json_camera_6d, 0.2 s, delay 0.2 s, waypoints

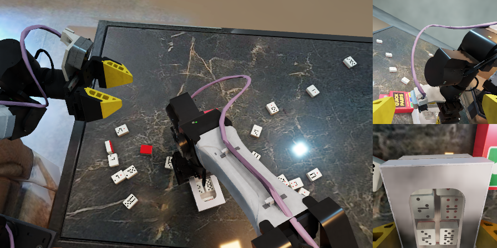R 31 107 701, 1 38 92, 95 -28 11, 63. L -122 -64 564, 99 9 -5, -10 64 -76, 80. Camera 729, 0 -37 -93
{"right": {"position": [0.031, 0.107, 0.701], "rotation": [-0.304, -0.879, 0.367, 0.953, -0.284, 0.109], "gripper": 0.063}, "left": {"position": [-0.122, -0.064, 0.564], "rotation": [0.040, -0.764, -0.644, -0.098, 0.638, -0.763], "gripper": 0.080}}

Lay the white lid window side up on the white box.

{"right": {"position": [0.032, 0.108, 0.700], "rotation": [-0.302, -0.877, 0.374, 0.953, -0.288, 0.095], "gripper": 0.080}, "left": {"position": [-0.122, -0.064, 0.564], "rotation": [0.042, -0.765, -0.642, -0.095, 0.637, -0.765], "gripper": 0.080}}
